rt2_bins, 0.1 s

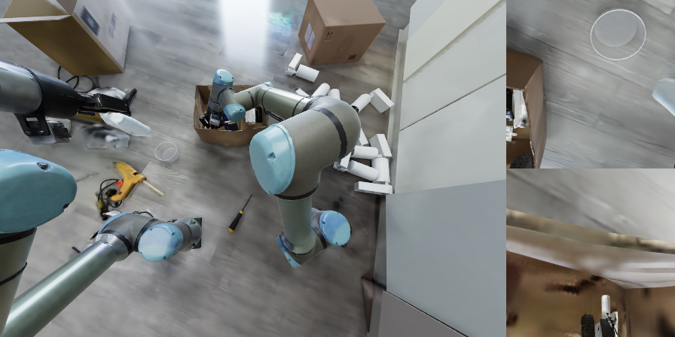R 532 191 62, -15 42 -89, 5 91 42, 5. L 372 367 423, 46 1 -89, -2 100 1, 88. Camera 76 6 771, 29 -6 -96, -7 -100 4

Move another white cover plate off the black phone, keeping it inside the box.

0 128 128 127 128 128 128 255 128 128 128 128 128 128 0
